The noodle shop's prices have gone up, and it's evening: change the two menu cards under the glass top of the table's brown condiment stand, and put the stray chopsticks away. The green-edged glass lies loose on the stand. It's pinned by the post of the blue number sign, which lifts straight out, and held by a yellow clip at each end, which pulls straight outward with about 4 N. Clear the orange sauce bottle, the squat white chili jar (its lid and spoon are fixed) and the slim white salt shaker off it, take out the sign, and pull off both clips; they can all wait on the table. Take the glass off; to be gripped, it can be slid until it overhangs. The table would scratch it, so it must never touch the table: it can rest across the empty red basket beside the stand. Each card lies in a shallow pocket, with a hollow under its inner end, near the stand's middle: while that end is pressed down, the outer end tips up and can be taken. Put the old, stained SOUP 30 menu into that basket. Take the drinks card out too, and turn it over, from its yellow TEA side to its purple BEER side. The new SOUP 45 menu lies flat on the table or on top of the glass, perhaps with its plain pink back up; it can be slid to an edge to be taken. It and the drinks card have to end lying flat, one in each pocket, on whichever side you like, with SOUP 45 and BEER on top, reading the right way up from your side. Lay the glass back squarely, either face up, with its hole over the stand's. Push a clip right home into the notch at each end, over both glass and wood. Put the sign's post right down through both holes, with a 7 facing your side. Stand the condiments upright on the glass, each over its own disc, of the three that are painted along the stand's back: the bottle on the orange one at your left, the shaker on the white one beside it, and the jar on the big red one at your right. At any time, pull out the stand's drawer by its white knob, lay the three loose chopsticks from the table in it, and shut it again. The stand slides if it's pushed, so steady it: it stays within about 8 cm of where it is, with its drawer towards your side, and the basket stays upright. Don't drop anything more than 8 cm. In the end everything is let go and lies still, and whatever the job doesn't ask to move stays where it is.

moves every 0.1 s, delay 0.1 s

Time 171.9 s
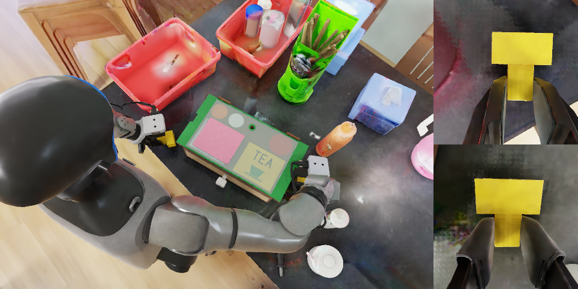C570 R561700288500597523599504485020e531630258 L458700327552585510519500402019e401633325

R508507496500502497490 L492508490498502504490
R507506495499502497490 L492508490498501504490
R505506494498501497490 L493507490498501503490
R503506493498501498490 L493507491498501503490
R503506493498501498490 L493507490498501503490
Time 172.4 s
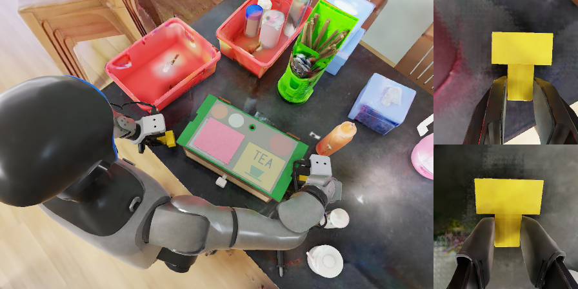C570 R563701289501597525599503485020e531630260 L458700327552585510519500402019e401633325

R503506493498502498490 L492507490498501504490
R503506492498502498490 L492507490498501504490
R503506493498502498490 L492507490498501503490
R502506493498502498490 L493507490497501503490
R503506492497502498490 L492507490497501503490
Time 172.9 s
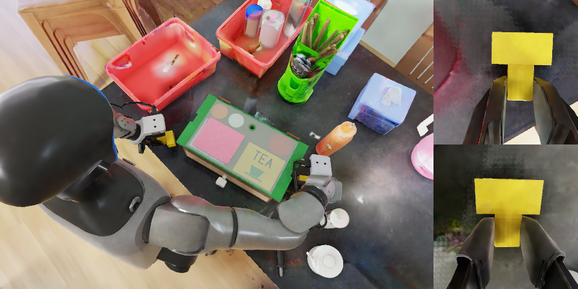C570 R563701289501597525599503485020e531630260 L458700327551585510519501402020e401633325

R502506493498502498490 L492508490497501504490
R503506492498502498490 L492507491498501503490
R502506492498501498490 L492508491498501504490
R503506492498502498490 L492507490498501503490
R503506492498502498519 L492508490498501504519
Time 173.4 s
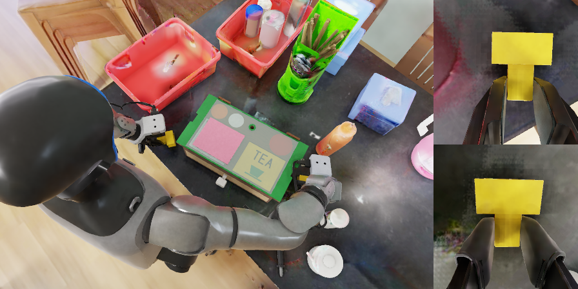C570 R563701289501597525599503485020e531630259 L458700327551585510519500402020e401633325

R503506492497502498519 L492507490497501503519
R503503494498502499513 L493506491497501503514
R507502493498502497500 L496504491
R507502493498502497500 L496504492
R507502493498502497500 L497504492
